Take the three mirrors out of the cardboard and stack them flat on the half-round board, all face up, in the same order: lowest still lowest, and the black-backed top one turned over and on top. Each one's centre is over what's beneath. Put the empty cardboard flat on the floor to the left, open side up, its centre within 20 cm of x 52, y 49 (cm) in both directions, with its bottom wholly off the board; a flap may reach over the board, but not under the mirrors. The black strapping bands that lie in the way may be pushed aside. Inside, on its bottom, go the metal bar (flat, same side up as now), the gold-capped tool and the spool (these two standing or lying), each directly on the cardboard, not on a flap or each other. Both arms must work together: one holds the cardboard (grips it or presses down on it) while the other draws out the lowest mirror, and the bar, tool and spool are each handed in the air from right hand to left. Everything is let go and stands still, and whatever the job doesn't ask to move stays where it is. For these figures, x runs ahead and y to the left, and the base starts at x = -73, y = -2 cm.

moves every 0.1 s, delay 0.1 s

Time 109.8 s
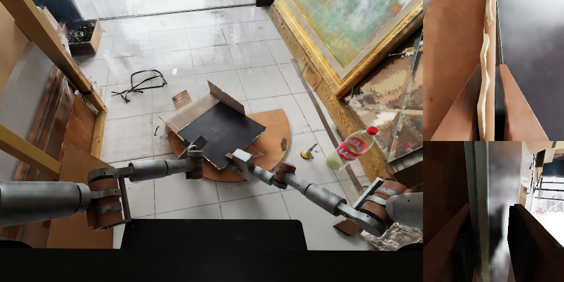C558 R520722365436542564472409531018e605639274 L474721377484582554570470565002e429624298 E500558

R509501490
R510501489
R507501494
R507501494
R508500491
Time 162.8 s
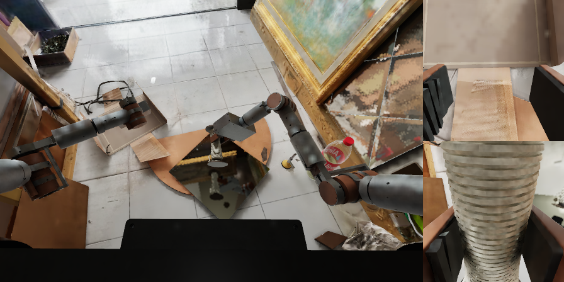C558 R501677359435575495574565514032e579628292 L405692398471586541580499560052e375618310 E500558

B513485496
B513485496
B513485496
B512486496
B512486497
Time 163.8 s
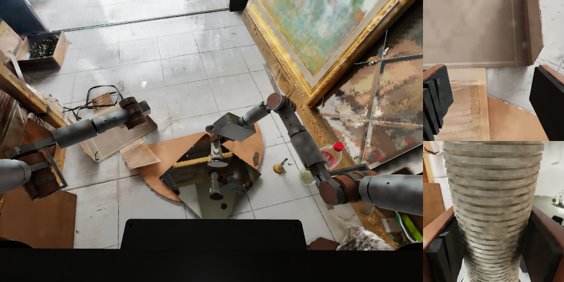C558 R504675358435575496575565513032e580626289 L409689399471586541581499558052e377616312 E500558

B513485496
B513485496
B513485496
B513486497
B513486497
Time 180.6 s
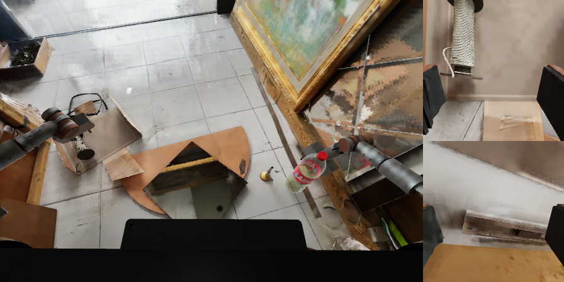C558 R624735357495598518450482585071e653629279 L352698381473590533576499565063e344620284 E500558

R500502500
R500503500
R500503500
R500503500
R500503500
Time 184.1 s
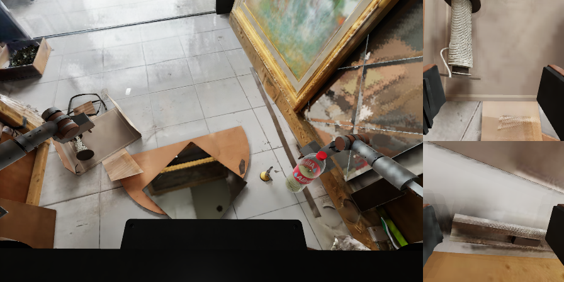C558 R622738359495598517449483584071e649629282 L352697381473590533576499565063e344620284 E500558

R491500510500495500500
R490499511501495500500
R490499511501495501500
R491500510500495501500
R491499510500496500500
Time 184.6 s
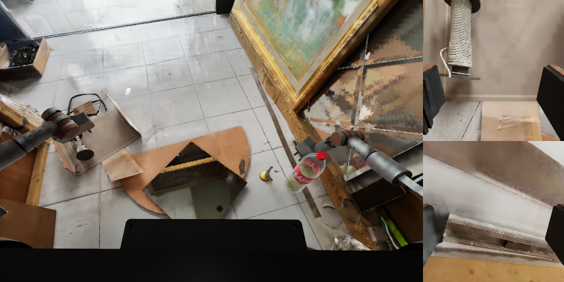C558 R618737365493598518441481579071e644629286 L352697381473590533576499565063e344620284 E500558

R491499510501496500500
R495495506
R498491501
R500483500500505500500
R501477500500510500500
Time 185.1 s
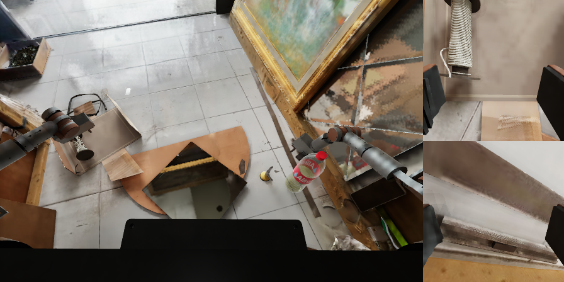C558 R614734369491598519440480577071e642628289 L352697381473590533576499565063e344620284 E500558

R502481505502523500490
R501487508503536500490
R499489509503539499489
R498490509503540500491
R499490509503540500489
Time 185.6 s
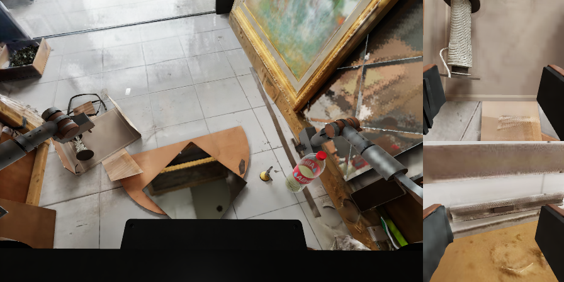C558 R616725371505597523492477597056e641630287 L352697381473590533576499565063e344620284 E500558

R499490509502540500491
R497491507502540500490
R496491505503540500491
R497497497503540500492
R498501491503541500494
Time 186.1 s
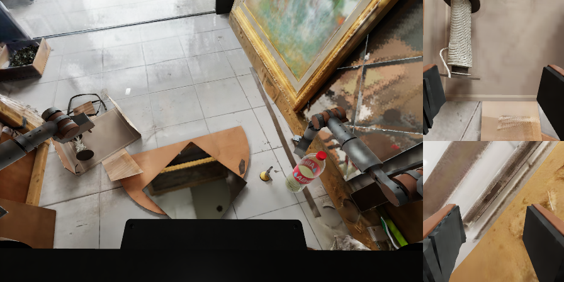C558 R616721374522596517564473572038e626633291 L352697381473590533576499565063e344620284 E500558

R497503488503541500493
R498504486502540500494
R498502490502531501495
R498501494502522501500
R499501496501511500500
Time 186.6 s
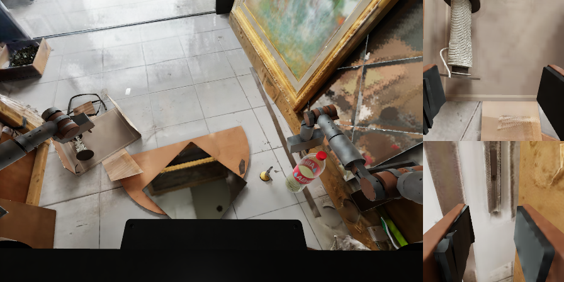C558 R616723368529596502595471512027e614633293 L352697381473590533576499565063e344620284 E500558

hold
hold
hold
R502506500499497499500
R504511500497495499500
R506518499496493499500
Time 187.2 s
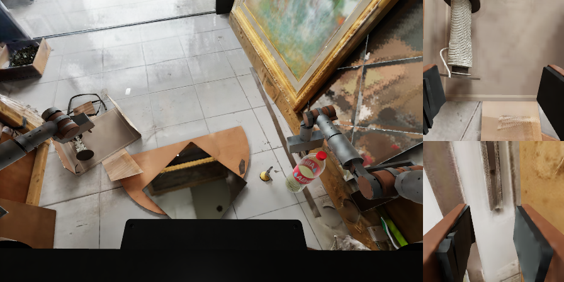C558 R616725367529596500595471509027e612632295 L352697381473590533576499565063e344620284 E500558

R507523500497491498500
R507522499498495498500
R506519500
R504513500
R502507500
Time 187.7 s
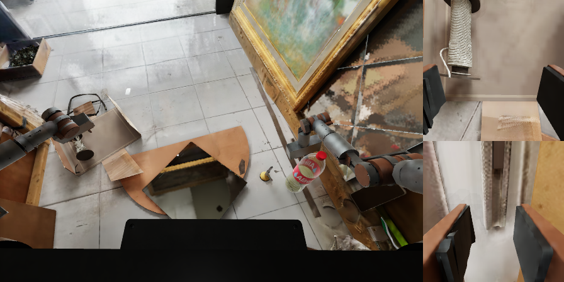C558 R620736366532595499593469520027e610627301 L352697381473590533576499565063e344620284 E500558

R501504500
hold
hold
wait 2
R501501500
R501502500
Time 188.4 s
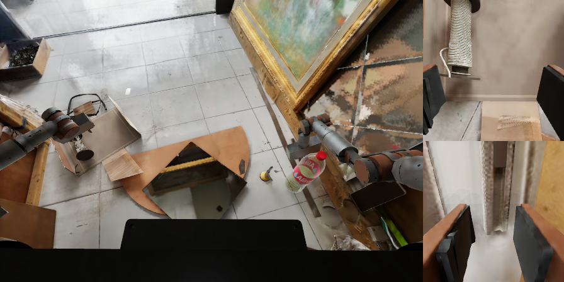C558 R620737366532595499593469520027e609626303 L352697381473590533576499565063e344620284 E500558

R501502500
R501503500
R501502500
R500502500
R501503500
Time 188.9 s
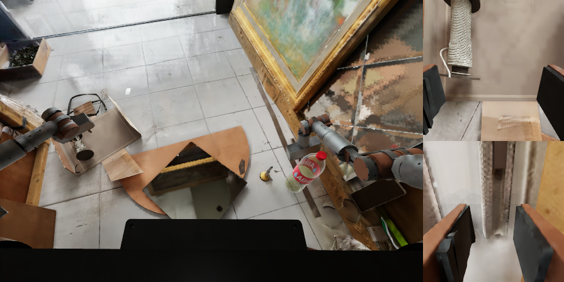C558 R621738366532595499593469520027e609625304 L352697381473590533576499565063e344620284 E500558

R501502500
R501502500
R501502500
R500500500
hold
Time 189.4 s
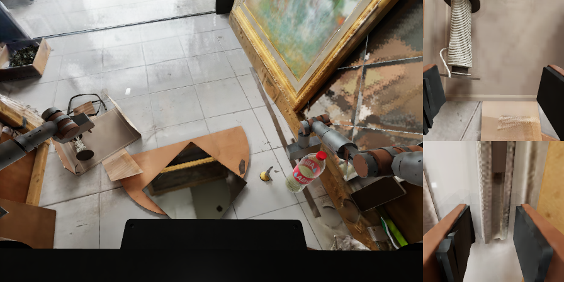C558 R621738367532595500593469520027e608623305 L352697381473590533576499565063e344620284 E500558

hold
hold
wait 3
R500501500500500500495
R500502500500500500495
R500501501500500500495
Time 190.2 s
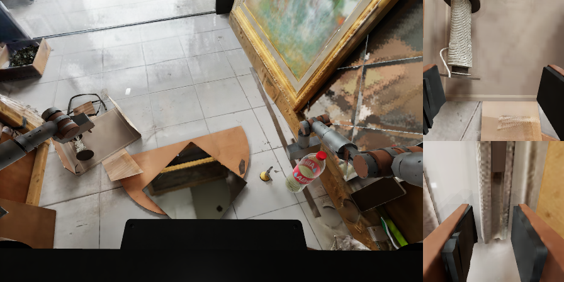C558 R621739367532595500593469519023e608624305 L352697381473590533576499565063e344620284 E500558

R500501501
R500501500500499500495
R500501500500499500495
R500501499500500500488
R500500500500500500488
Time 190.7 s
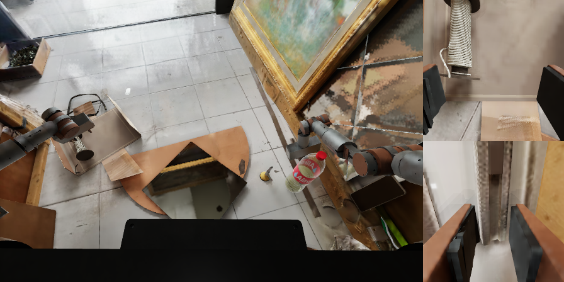C558 R621739368532595500593469519020e608623306 L352697381473590533576499565063e344620284 E500558

R500501500500500500489
hold
hold
hold
hold
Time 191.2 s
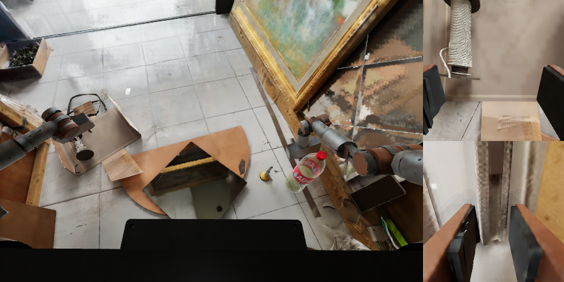C558 R621739368532595500593469519020e608623306 L352697381473590533576499565063e344620284 E500558

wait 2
R500500499
R499498499
R498497499
R497497499
R493498498
R489499497
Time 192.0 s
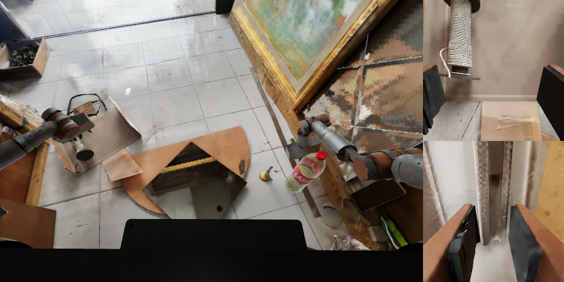C558 R620738367532595500593469519020e608625304 L352697381473590533576499565063e344620284 E500558

R490500497
R493500498
R497500499
hold
hold
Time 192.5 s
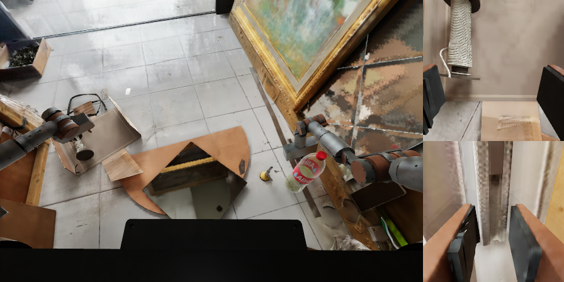C558 R616737366532595500593469519020e607626302 L352697381473590533576499565063e344620284 E500558

hold
R499497500 L507499498500503500500
R499493501 L515498498500506500500
R498484502 L529495496501512500500
R496476502500499500490 L540493494501517500500
R491466503500496500490 L550492491500521500500
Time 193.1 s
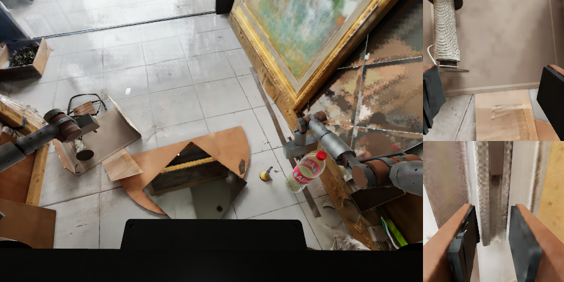C558 R615732366532595500593469519020e608628299 L362695380478590538584498554063e343620283 E500558

R485457504500495500490 L557489491501524499500
R478453503500493500490 L560489491501525499494
R473450502500491500490 L560489490501525500494
R464456501501487500490 L560489490501525500500
R457462499501484500490 L560489491501525500500
